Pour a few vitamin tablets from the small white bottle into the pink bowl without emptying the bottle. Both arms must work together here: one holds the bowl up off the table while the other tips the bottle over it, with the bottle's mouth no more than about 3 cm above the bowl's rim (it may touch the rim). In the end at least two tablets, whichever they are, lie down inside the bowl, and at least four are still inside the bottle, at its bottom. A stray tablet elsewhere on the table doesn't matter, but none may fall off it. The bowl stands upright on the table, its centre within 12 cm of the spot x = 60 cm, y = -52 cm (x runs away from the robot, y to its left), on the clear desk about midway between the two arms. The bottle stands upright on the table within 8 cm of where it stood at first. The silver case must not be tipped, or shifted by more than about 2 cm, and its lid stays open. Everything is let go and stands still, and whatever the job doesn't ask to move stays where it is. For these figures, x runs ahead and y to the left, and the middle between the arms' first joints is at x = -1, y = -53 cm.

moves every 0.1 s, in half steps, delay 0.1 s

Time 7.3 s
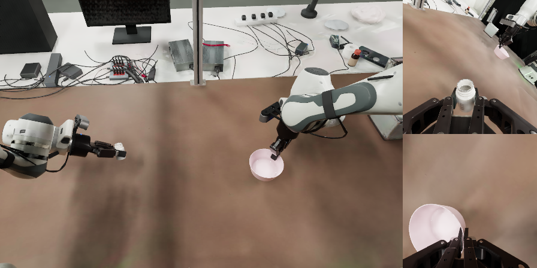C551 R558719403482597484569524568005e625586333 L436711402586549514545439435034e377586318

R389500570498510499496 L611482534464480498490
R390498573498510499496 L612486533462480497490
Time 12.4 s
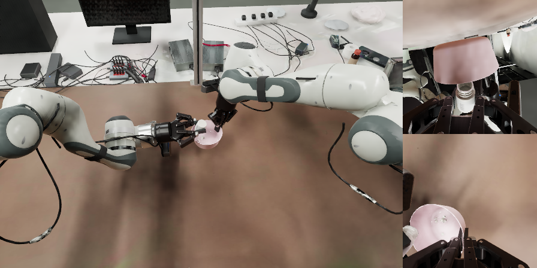C551 R514718431480597486579524557005e602621353 L502700422599487510487479597034e386624348

L506506495514502525490
L506508492520502534490
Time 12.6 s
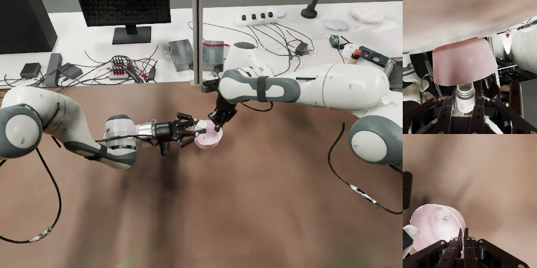C551 R514718431480597486579524557005e602621353 L503701422599494509489472595034e388620346

L507508490522502544490
L507514488525504548490
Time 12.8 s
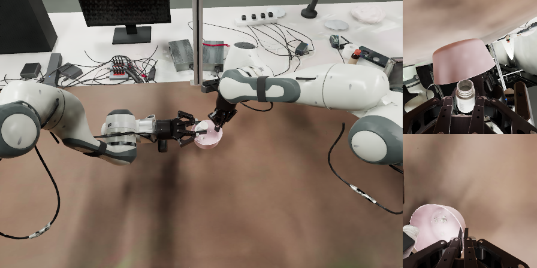C551 R514718431480597486579524557005e602621353 L503702421599505509493465593034e390616344

L505514489528506550490
L503512492529510548490
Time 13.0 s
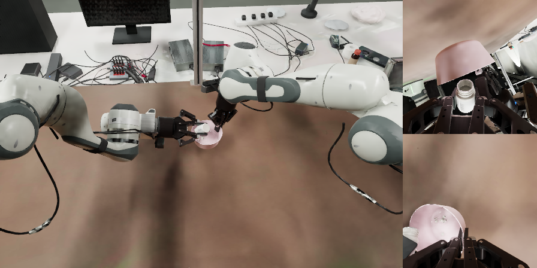C551 R514718431480597486579524557005e602621353 L504703420597522509502455589034e394609340

L499512492532514544490
L496508492533518539490
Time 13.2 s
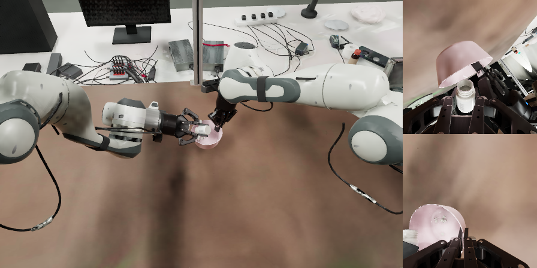C551 R514718431480597486579524557005e602621353 L504705419591541508518444581034e399604335

L492502494538522530490
L489498495541524525490
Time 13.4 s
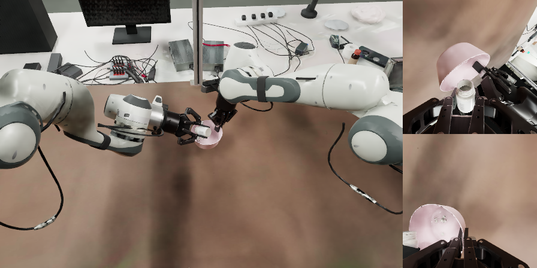C551 R514718431480597486579524557005e602621353 L504705418587548508528438573034e401602333

L484496495544526518490
L481492496545528513490
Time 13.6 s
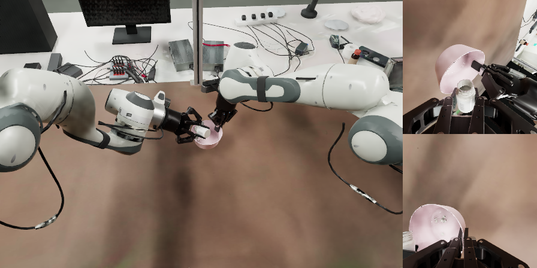C551 R514718431480597486579524557005e602621353 L503705418584554508540430559034e402600331

L477488498545530506490
L471490499546530502490
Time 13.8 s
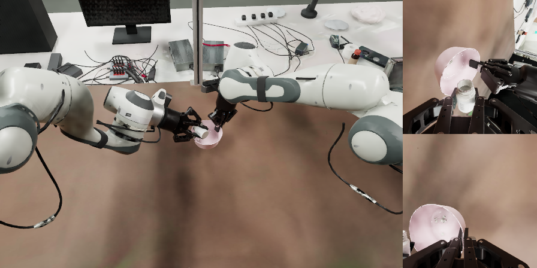C551 R514718431480597486579524557005e602621353 L501704418582556508548423541034e401599330

R500504500 L453494493544528498490
R500508500 L439496488544528498490
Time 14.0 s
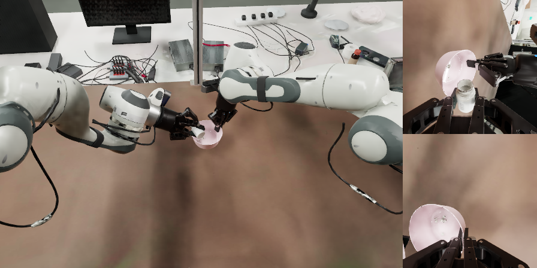C551 R514718431480597485579524557005e602621353 L496704418583554509553417516034e398597329

R499514502 L414504479544526500490
R499518502 L397510474544524500490
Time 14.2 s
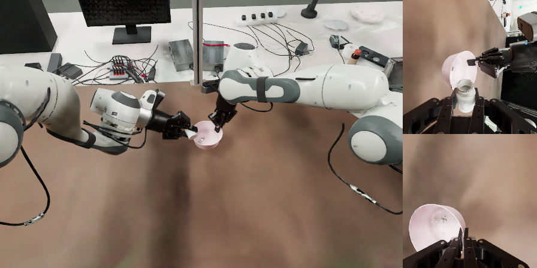C551 R514719431481597485579524557005e602621353 L490704416584553509554416501034e396595328

R499520502 L385518468543522502490
R499520502 L382518468543522502490
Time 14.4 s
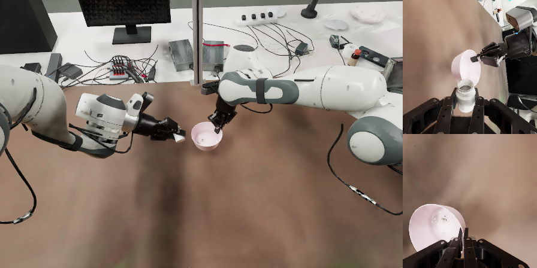C551 R514722431481597485579524557005e602622354 L475707413585552511553419477034e390592325

R499520502 L382518468543522502490
R499522502 L380518467544522500490
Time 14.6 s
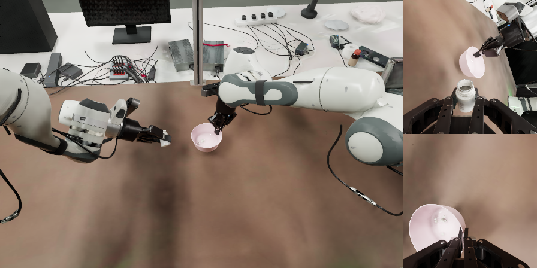C551 R514724431481597485579524557005e601623354 L463709410585552512552425459034e386589323

R499522502 L379518469544522500490
R499520502 L381518470543522502490
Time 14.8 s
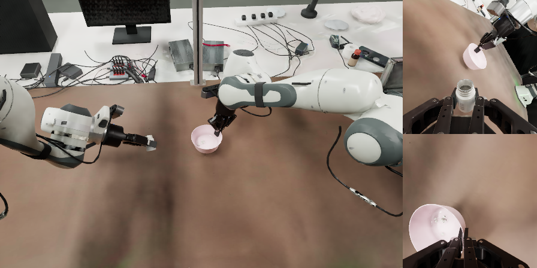C551 R514725431481597485579524557005e601624354 L453711407585550513549431447034e382588322

R499518502 L382518468543522502490
R499518502 L382518468543522502490
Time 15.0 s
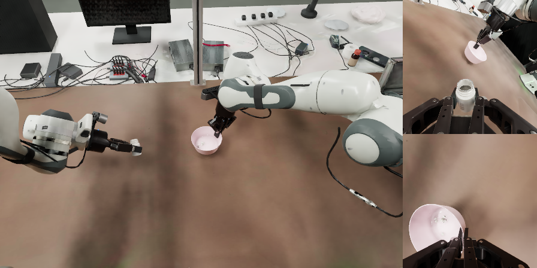C551 R514728431481597485579524556005e601625355 L437714403586549515544445429034e377587320

R500518503 L380520467543522502490
R500516503 L381520470543522502490
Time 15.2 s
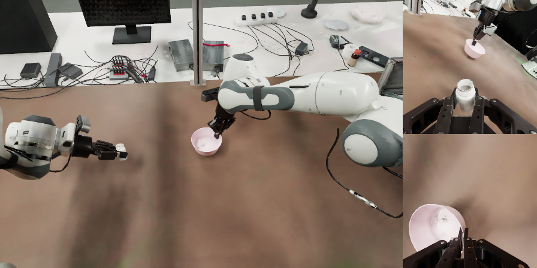C551 R514730431481597485579524557005e601626355 L424716400587547516538458417034e372587319

R499512502 L382520471542522501490
R499510502 L381522470542524501490
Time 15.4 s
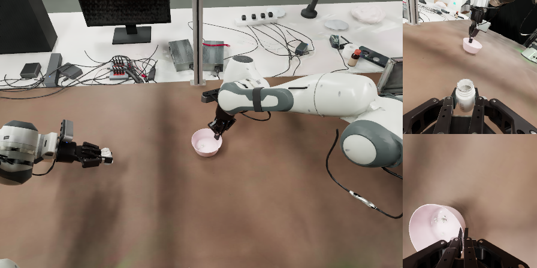C551 R514731431481597485579524557005e601627355 L414718398587546516533469411034e368588319

R499508502 L387526472539522501490
R499508502 L392530475533518502490
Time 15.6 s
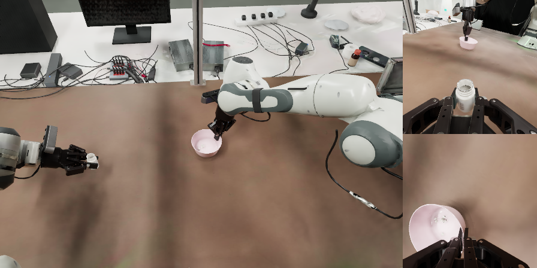C551 R514732431481597485579524557005e601627355 L402721394588544516525484405034e363590320

R499506502 L409538478522512501490
R499504502 L420542481513508499490
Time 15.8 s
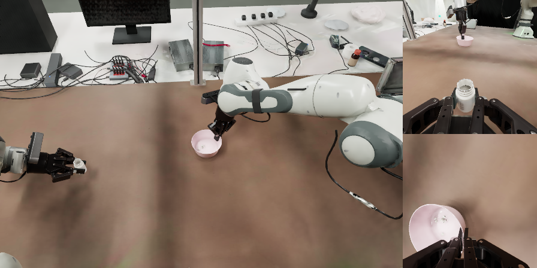C551 R514733431481597485579524557005e600628355 L391724391589543516520495402034e357593321

L442542487507506500490
L457540491e457532508
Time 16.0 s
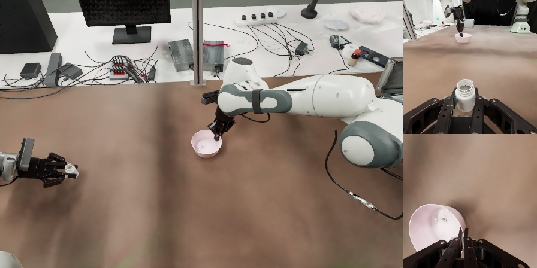C551 R514733431481597485579524557005e600628355 L383729389589542516518499402034e353597323

L480526497e467520501
L488518499
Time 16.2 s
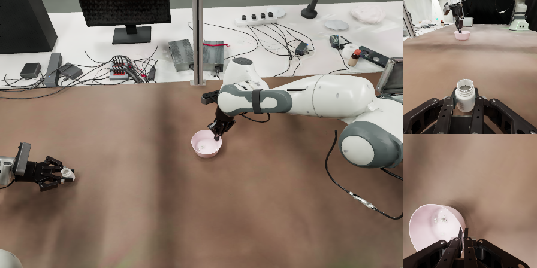C551 R514733431480597485579524557005e600628355 L380733388589542515517500401034e349600324

L497510500
L500506503
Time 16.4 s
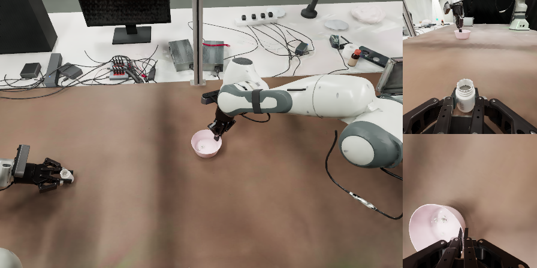C551 R514733431480597485579524557005e600628355 L379735388589542515517500401034e347601324

L498502503
L497502500e489502495
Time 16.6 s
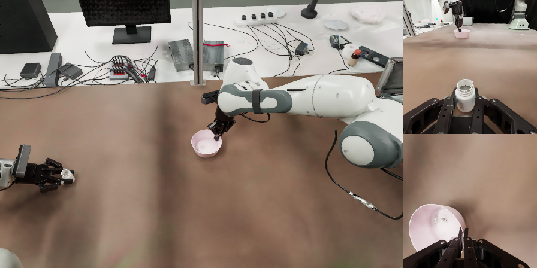C551 R514733431480597485579524557005e600628355 L379735388589542515517500401034e347601324

Le489502495
L496502499
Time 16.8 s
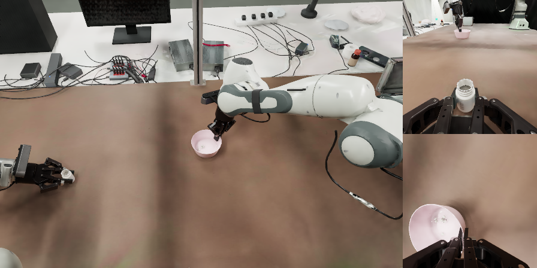C551 R513733431480597485579524557005e600628355 L379735388589542515517500401034e346602324

hold
hold
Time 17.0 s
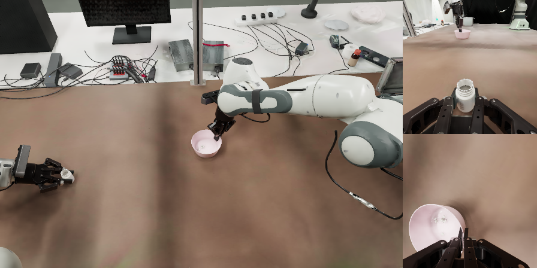C551 R513733431480597486579524557005e600628355 L379735388589542516517500401034e345602324

hold
R501502498500500500526 L498502499499500502526
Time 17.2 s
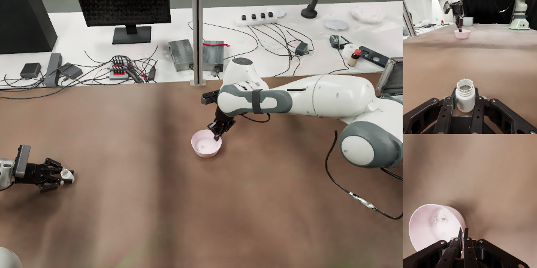C551 R513733431480597486579524557005e600628355 L379735388589542516517500401034e345602324

R501500498500500500526 L498502499499500502526
R500500500500500500524 L498502499500500500526
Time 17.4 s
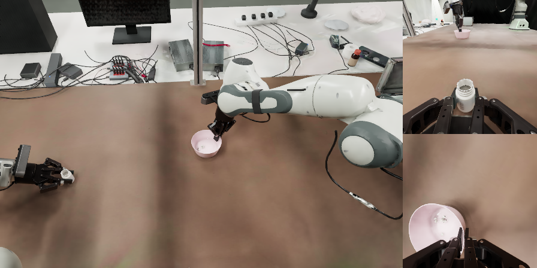C551 R514733431480597486579524557011e600628355 L379735388589542515517500401037e345602324

R500496500500500500515 L500498500498500499519
R502488501500500500506 L493492500500500500509e485498487
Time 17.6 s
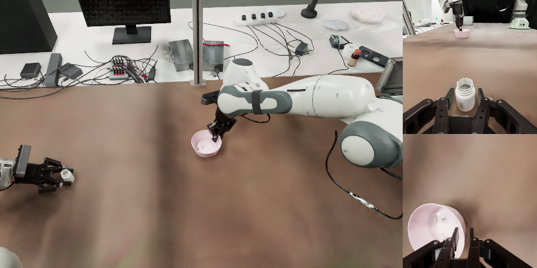C551 R514733431480597486579524557031e600628355 L379736388589542515517500401059e345602323

R504482501 L486486499e481496481
R508464503 L469474495
